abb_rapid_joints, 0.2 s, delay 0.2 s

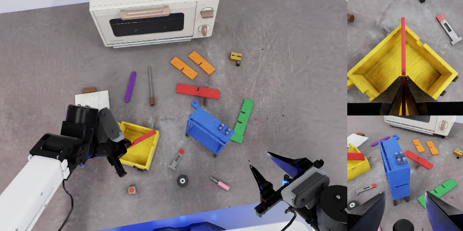R joints 26 28 30 -28 0 -1, 225 -196 189, 79 39 -47, 44 -90 0, 48. L joints -18 100 66 -35 25 45, 338 113 75, 18 -50 -85, -93 -36 2, 5. Camera 153 10 764, 34 -4 -94, -14 -99 0
T_ROB_R: MoveAbsJ [26.1,28.0,29.8,-27.8,0.0,-0.7], vmax, fine, tool0;
T_ROB_R: g_MoveTo 47.7;
T_ROB_L: MoveAbsJ [-18.5,99.6,65.7,-34.8,25.4,44.8], vmax, fine, tool0;
T_ROB_L: g_MoveTo 4.6;

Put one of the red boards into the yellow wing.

T_ROB_R: g_MoveTo 47.6;
T_ROB_L: MoveAbsJ [-19.2,100.5,66.5,-35.6,23.4,44.8], vmax, fine, tool0;
T_ROB_L: g_MoveTo 0.0;
